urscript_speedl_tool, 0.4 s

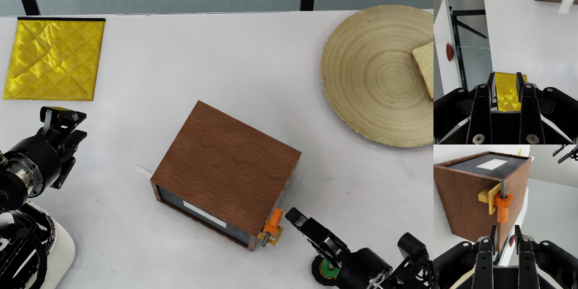R 128 1016 231, -63 34 69, -36 -93 12, 27. L -221 975 373, 31 65 70, -10 75 -65, 31. Camera 1175, 0 94 33, 100 0 0

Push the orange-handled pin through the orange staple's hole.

speedl(in_tool([-0.048, 0.071, -0.125, 0.00, 0.01, 0.01]), a=5) # right
rq_move(172) # right
speedl(in_tool([0.000, 0.000, 0.000, 0.00, 0.00, 0.00]), a=5) # left
rq_move(163) # left
